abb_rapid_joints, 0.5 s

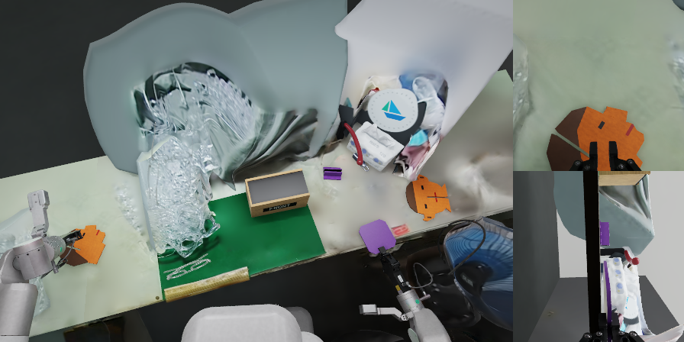R joints -31 43 -8 -67 -61 -21 -57, 321 -414 5, 95 31 0, 0 0 100, 4. L joints 18 68 -17 -98 -97 56 32, 411 523 86, 48 13 -87, 27 -96 1, 12. Camera 73 -12 1133, 44 -2 -90, -6 -100 -1
T_ROB_R: MoveAbsJ [-30.6,43.1,-8.1,-66.8,-61.1,-20.9,-57.4], vmax, fine, tool0;
T_ROB_R: g_MoveTo 3.9;
T_ROB_L: MoveAbsJ [18.0,68.1,-16.6,-98.4,-96.8,56.3,31.6], vmax, fine, tool0;
T_ROB_L: g_MoveTo 12.1;

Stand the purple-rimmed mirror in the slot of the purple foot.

T_ROB_R: MoveAbsJ [-51.2,51.6,7.4,-105.2,-43.6,-6.1,-23.9], vmax, fine, tool0;
T_ROB_R: g_MoveTo 0.0;
T_ROB_L: g_MoveTo 11.1;
